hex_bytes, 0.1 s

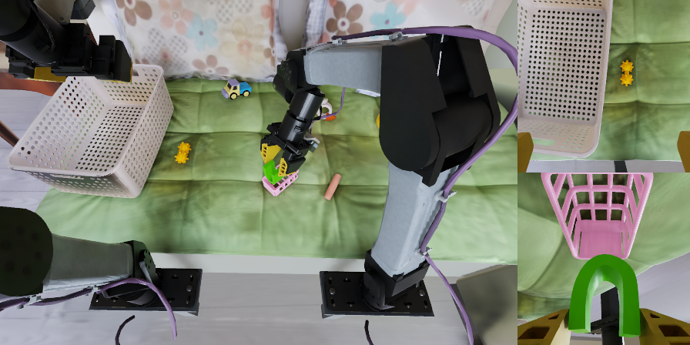R 39 484 341, -33 88 -33, 64 -4 -77, 39. L -272 250 357, -1 88 47, 100 2 -1, 92. Camera 570, 0 83 55, 100 0 0

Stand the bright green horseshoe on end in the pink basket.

7FC7FC7FC800800800FFF800800800800800800000
